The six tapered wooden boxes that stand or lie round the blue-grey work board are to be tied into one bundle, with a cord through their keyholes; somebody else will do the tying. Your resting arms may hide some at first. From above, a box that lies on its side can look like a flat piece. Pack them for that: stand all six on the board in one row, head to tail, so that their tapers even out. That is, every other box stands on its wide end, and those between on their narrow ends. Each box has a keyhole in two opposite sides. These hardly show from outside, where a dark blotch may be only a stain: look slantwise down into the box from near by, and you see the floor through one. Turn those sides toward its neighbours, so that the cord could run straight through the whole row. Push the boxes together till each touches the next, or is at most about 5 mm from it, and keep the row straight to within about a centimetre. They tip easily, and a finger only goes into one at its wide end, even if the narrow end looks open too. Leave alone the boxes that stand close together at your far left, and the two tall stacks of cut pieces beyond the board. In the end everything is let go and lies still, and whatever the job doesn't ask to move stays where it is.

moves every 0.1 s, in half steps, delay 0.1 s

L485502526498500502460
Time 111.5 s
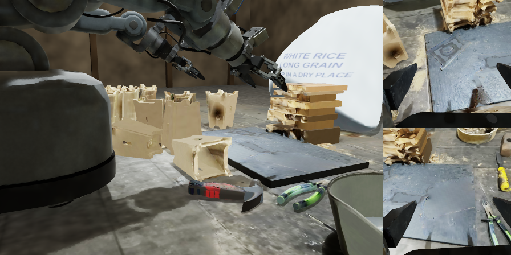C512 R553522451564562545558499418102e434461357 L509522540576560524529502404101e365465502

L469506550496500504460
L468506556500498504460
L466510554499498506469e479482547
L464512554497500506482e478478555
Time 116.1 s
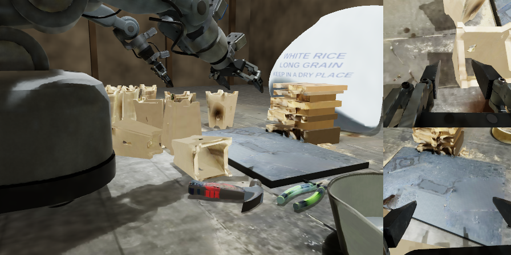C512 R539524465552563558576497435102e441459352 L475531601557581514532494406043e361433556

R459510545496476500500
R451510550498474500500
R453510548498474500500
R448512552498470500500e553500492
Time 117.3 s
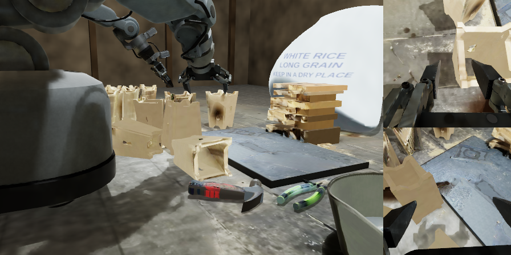C512 R513529492513567573599496487102e466460353 L475531601557581514532494406043e361433556

R466512538496462498500
R470514534496462498500
R484510520498478500500
R488508517498480500500
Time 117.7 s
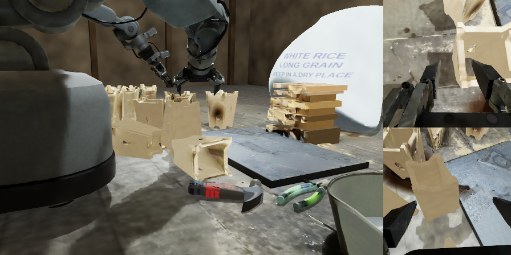C512 R506531499494569572599496512102e479461358 L475531601557581514532494406043e361433556

R478510519496472500500e554498528
R486506522498476498500e550498529
R494508515498480498500
R487510512498478500500
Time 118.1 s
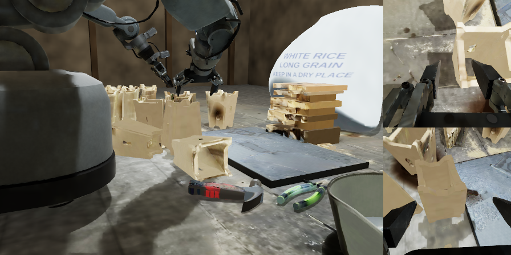C512 R503532503484570570596496526102e487461363 L475531601557581514532494406043e361433556

R493508513498480500500
R495508511498484498500
R493508509498482498500
R493510509498480500500
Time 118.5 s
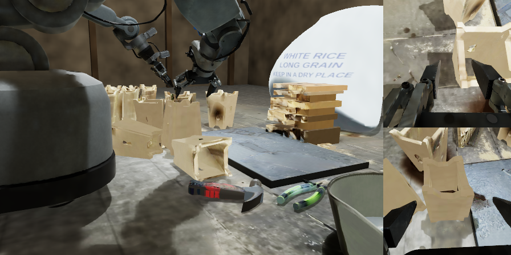C512 R500534505473571565591496541102e493461368 L475531601557581514532494406043e361433556

R497510510498480500500
R501508506498488500500
R502504502
hold
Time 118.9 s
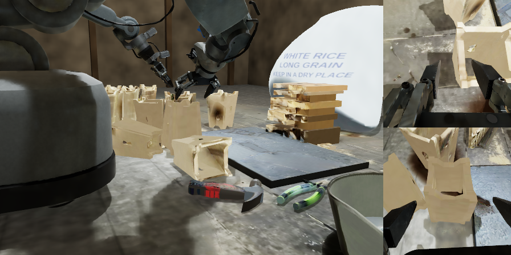C512 R499535507466571561586497550102e498461373 L475531601557581514532494406043e361433556

hold
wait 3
R487518514500504500500
R475538527500510500500
R464552536498508500500
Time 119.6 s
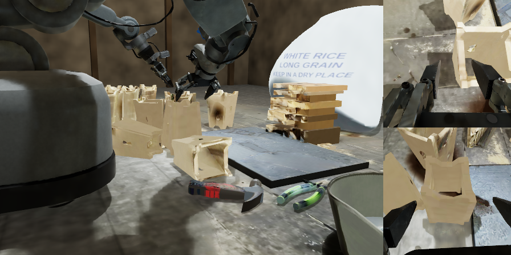C512 R498537509468571562587496549102e497462375 L475531601557581514532494406043e361433556

R468556540
R480542537
R489532523
R496524517
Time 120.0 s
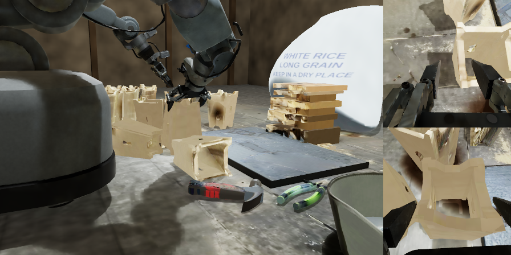C512 R492546516469572562588497547102e493466382 L475531601557581514532494406043e361433556

R497514510500502500460
R498506504500502500460
R500502500500500500460
R500502500500500500460
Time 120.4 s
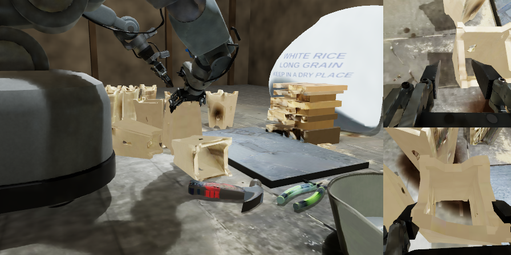C512 R492548518470572563588497547076e493467384 L475531601557581514532494406043e361433556

R500502500500500500460
R500502500500500500460
R500488500
R500474500
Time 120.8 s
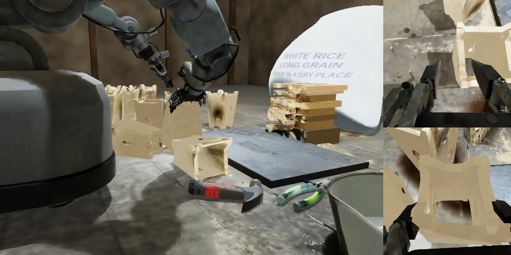C512 R492548518469572562588497547076e493467383 L475531601557581514532494406043e361433556

R500448500
R502430504
R505448507
R503476508
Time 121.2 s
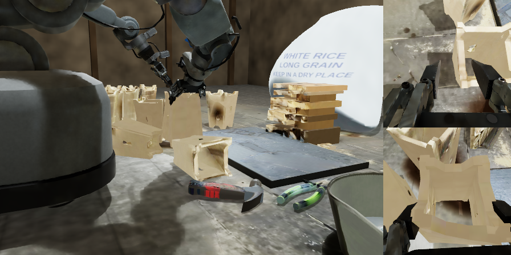C512 R492540517469572562588497547076e494466381 L475531601557581514532494406043e361433556

R500494504
R500496502
R500496502
R500496502
R500496502
R500496502
R500496502
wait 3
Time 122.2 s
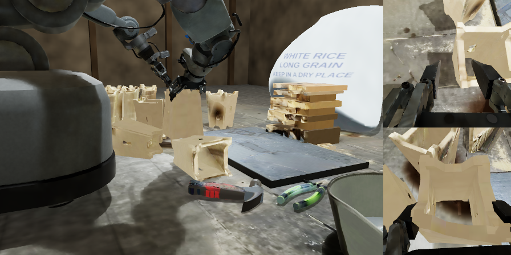C512 R492539518469572562588497547076e495466382 L475531601557581514532494406043e361433556

hold
R528496513
R553494526
R557494526
R558496517
R562498511
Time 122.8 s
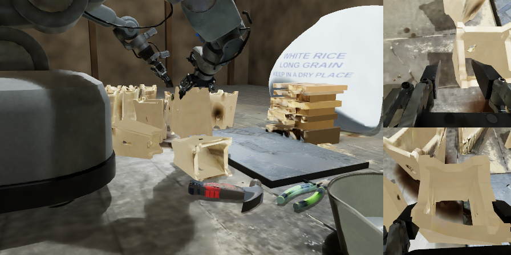C512 R500537521469572562588497547076e498465386 L475531601557581514532494406043e361433556

R580494515
R557496509
R551498490500510500490
R553500472500518500490
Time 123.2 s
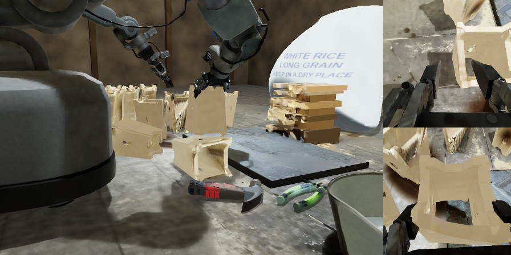C512 R512536523470572563589497546076e503463389 L475531601557581514532494406043e361433556

R570502462498524500490
R543498475500514500490
R533496470502516500490
R535498456502524500490
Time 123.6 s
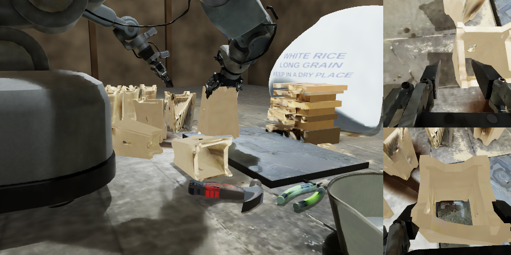C512 R523536517478572566594497534076e501463383 L475531601557581514532494406043e361433556

R542504443498526500490
R538500445500528500490
R540496447502530500490
R529502452500524500490
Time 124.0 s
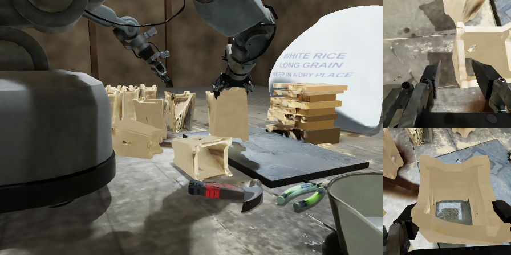C512 R530536508490572569598497518076e496463375 L475531601557581514532494406043e361433556

R533500452500526500490
R538498447500532500490
R531502454500524500490
R527500457500526500490
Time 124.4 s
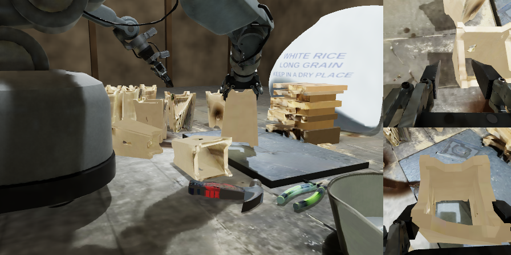C512 R538537497504572569600497497076e488463366 L475531601557581514532494406043e361433556

R536498450500534498490
R526500461500522500490
R524500463500524500490
R537496453500534500490
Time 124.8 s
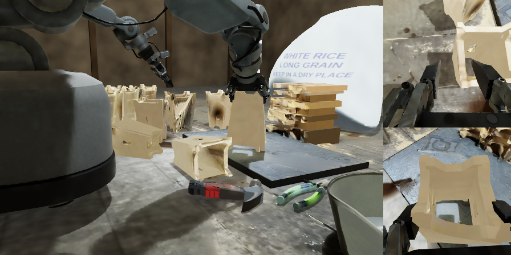C512 R544537488517572567598497478076e480463361 L475531601557581514532494406043e361433556

R534502446500540500490e448504484
R534500450502540500490e450504490
R531500454500538500490
R531500454500538500490
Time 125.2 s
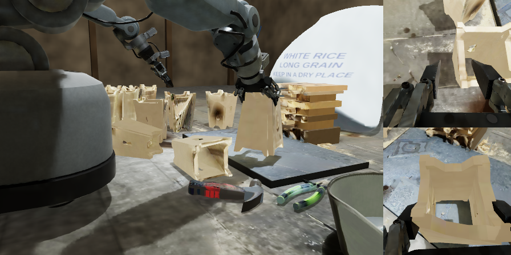C512 R553537476536572559587497450076e469464359 L475531601557581514532494406043e361433556

R529498458502540500490
R529500458502540500490
R524504463500540500490e459516525
R522504467500536500490e472512523
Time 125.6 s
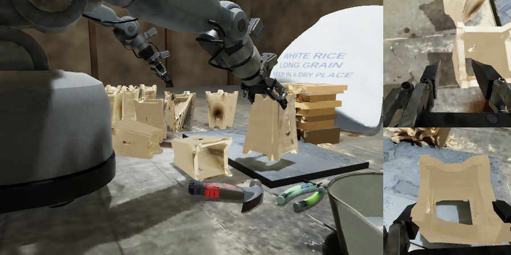C512 R559537468550572548572497430076e459468363 L475531601557581514532494406043e361433556

R512502483500522500490
R509506489502520500490
R512510484500522498490
R509514487500522500490e494508519
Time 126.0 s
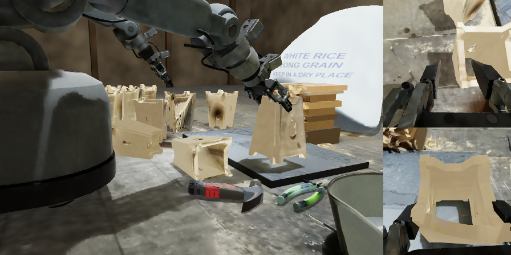C512 R563538462560572536554497416076e453470368 L475531601557581514532494406043e361433556

R507510489500516500490e508502503
R506508497
R502512502
R500512502
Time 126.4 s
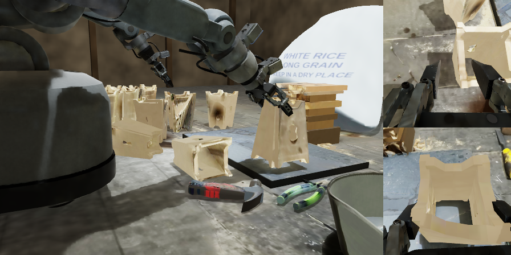C512 R564541460563572530546498411076e453471370 L475531601557581514532494406043e361433556

R500510502e524494485
R502508504e528492483
R502506500
R500504502
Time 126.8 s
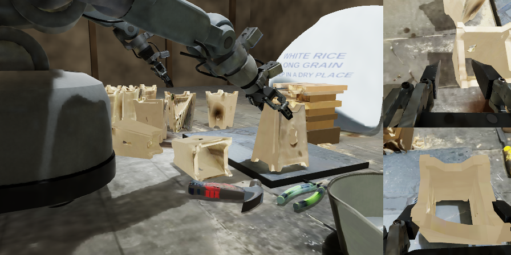C512 R564543460563572530546497411076e456470368 L475531601557581514532494406043e361433556

R500502502500498500522
R502502500500498500522
R502500500500500498520
R500502500498500500507
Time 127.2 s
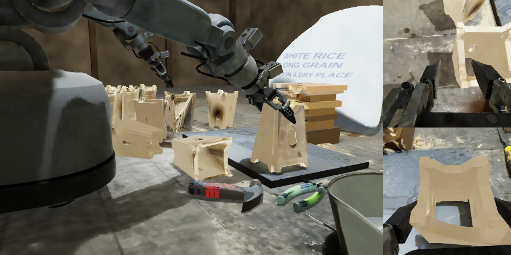C512 R564543460563571531546498411094e457470368 L475531601557581514532494406043e361433556

R498504500
R498502502
hold
R498504502
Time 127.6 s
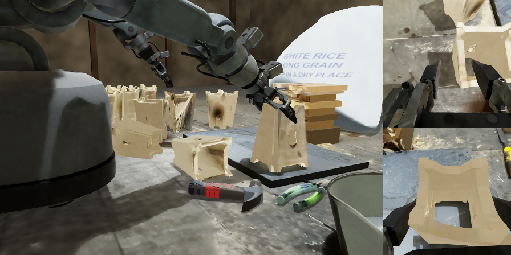C512 R565543460563572530546497411097e457470368 L475531601557581514532494406043e361433556

R498502500
R498502500
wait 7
R481482490
R461462480
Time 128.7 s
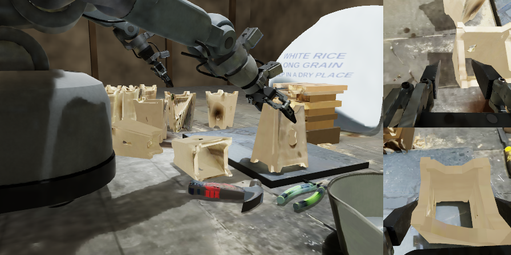C512 R564542460562572530547497412097e456470367 L475531601557581514532494406043e361433556

R447438474
R442424470e471464437
R441432497502488498500e500458430
R442446525502472498500
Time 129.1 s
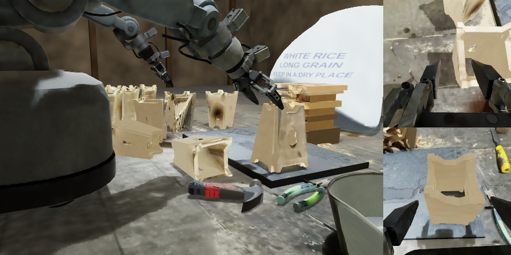C512 R554533455562573530546497411097e450466360 L475531601557581514532494406043e361433556

R453466530502474500500
R453480528502478500500
R440488535502474500500e538468459
R439490533500474500500e546466459
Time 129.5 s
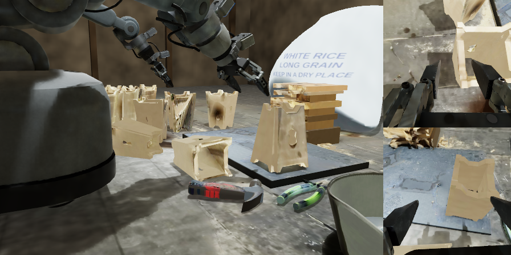C512 R543526461556572542562497422097e454459350 L475531601557581514532494406043e361433556

R441490533500472500500
R438490539502470500500
R449494530502476500500
R449496530502474500500e542476483
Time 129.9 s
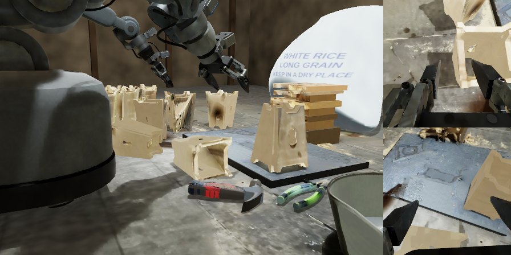C512 R530525468547572552576497435097e462453343 L475531601557581514532494406043e361433556

R441496533500468498500e552474482
R453498526500476498500
R451496530500476500500
R444498535500468500500
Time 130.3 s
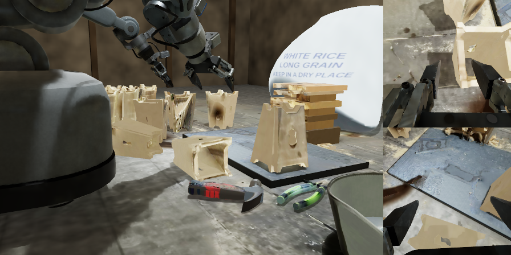C512 R521525473538571559585497448097e468450341 L475531601557581514532494406043e361433556

R459496525502476500500e540486497
R456498523500476500500e542486499
R445500530500468500500
R458500523500476500500
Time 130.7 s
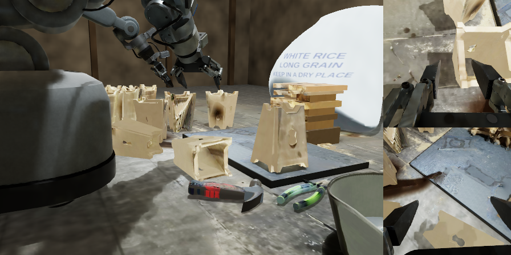C512 R509524480524571566595498468097e476448341 L475531601557581514532494406043e361433556

R460502521500478500500
R445504528500468500500
R460504521500476500500
R464510520500476500500
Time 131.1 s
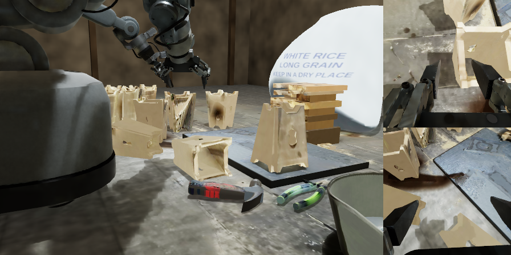C512 R499524485511571569599498487097e481448343 L475531601557581514532494406043e361433556

R449516528500468500500e543504525
R445524532500462500500e550508532
R451530528500462498500
R460540523500462498500
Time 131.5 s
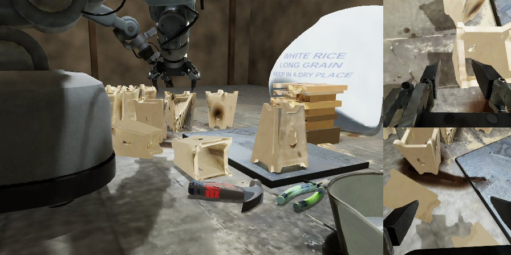C512 R489527490496571570600498507097e488449347 L475531601557581514532494406043e361433556

R464546518500462500500
R475550513500462500500
R481552510500462500500
R491552507500464498500
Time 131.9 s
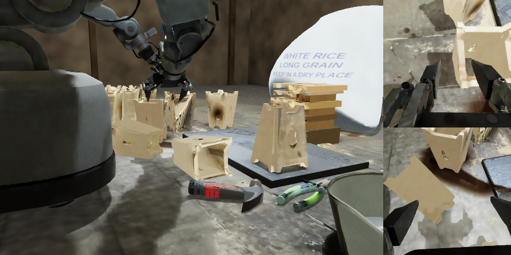C512 R479536495475570566593498538097e496452357 L475531601557581514532494406043e361433556

R494552505498464498500
R496550502498462498500
R500548502500462498500
R504546498500464500500
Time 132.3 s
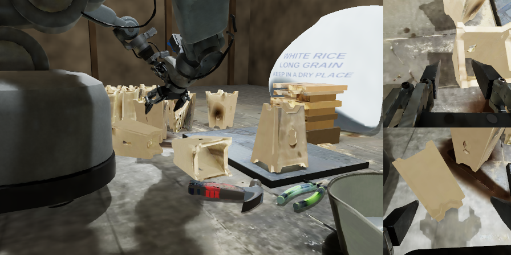C512 R476544497460570559581497559097e503454367 L475531601557581514532494406043e361433556

R506540497498468500500
R508528499498478498500
R506522499500480498500
R502520496500478500500
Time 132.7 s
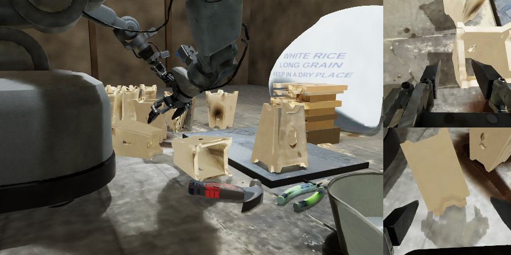C512 R475551497447570547564497577097e509456379 L475531601557581514532494406043e361433556

R504518500498478500500
R506514499498486498500
R506514499500484498500
R501516494500478500500
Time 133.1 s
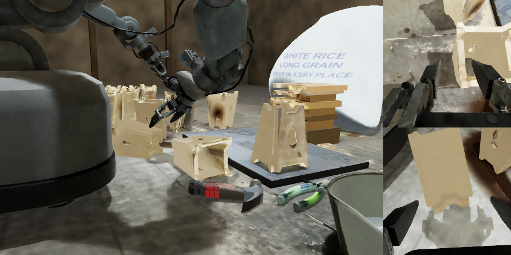C512 R475554497442570540555497584097e511456386 L475531601557581514532494406043e361433556

R504516500500476500500
R506512499500486498500
R506506499
R502502496
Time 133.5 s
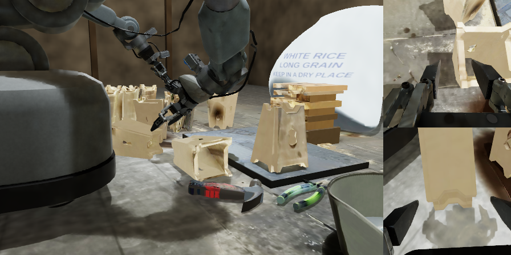C512 R474556497437570532542497591097e513457394 L475531601557581514532494406043e361434555

hold
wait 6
L504508485500490502500
L509516471500482502500
L529528469498490498500e513522494
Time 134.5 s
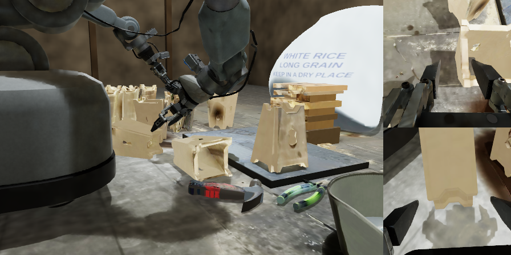C512 R474557496437571532542497591097e513456394 L475533601555582518537495407043e361435555

L537536492e533510520
L536550514
L536560514
L527544507
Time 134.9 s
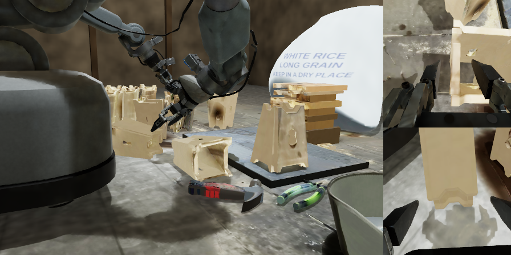C512 R474557496437571532542497591097e513456394 L481539599555581519539494408043e366439555

L519528504e526508513
L517522504e524502515
L508516503500500502460
L502508502500500500460
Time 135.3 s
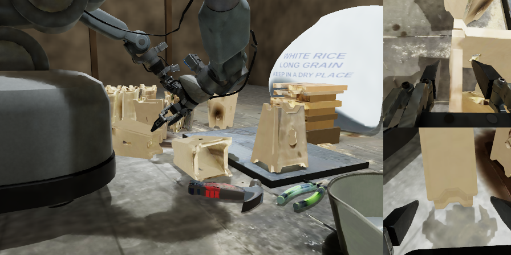C512 R474557496437571532542497591097e513456394 L486546600555581518539494408037e372443557

L502502498500500500469
L500502498500500500489
L500502498500500500492
L500502498498500500492
